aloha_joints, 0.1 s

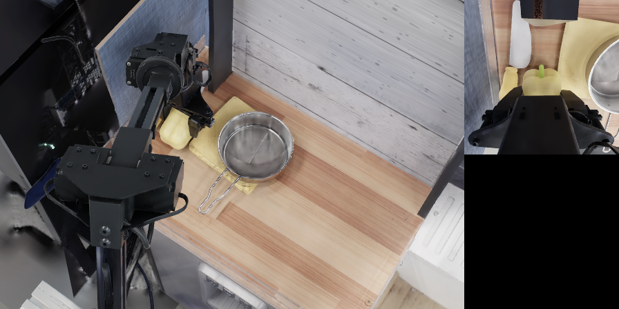R joints 27 31 -3 1 58 25, 346 188 41, 1 1 -100, 4 -100 -1, 40. Camera -4 -140 866, 37 26 -89, 58 -82 0
[0.479, 0.541, -0.046, 0.016, 1.014, 0.438, 0.77]

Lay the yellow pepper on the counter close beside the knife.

[0.479, 0.559, -0.064, 0.015, 1.040, 0.430, 0.63]
